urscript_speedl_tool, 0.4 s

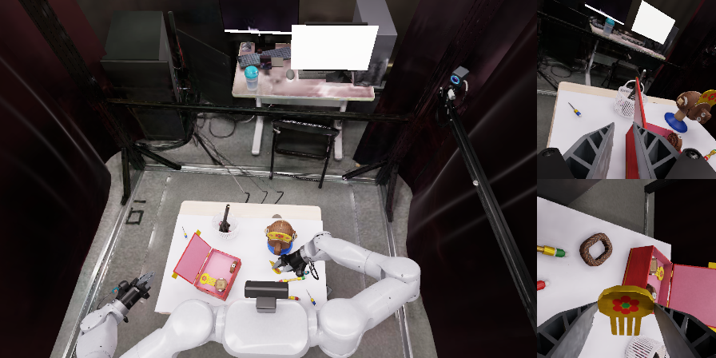R 31 1293 370, -74 64 -18, -66 -75 4, 49. L -479 1228 330, 47 32 83, 86 -40 -33, 17. Camera 1518, -1 84 54, 100 1 0

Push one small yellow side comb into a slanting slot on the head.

speedl(in_tool([-0.001, -0.020, -0.047, -0.17, -0.06, 0.31]), a=5) # right
rq_move(235) # right
speedl(in_tool([0.000, 0.000, 0.000, 0.00, 0.00, 0.00]), a=5) # left
rq_move(199) # left
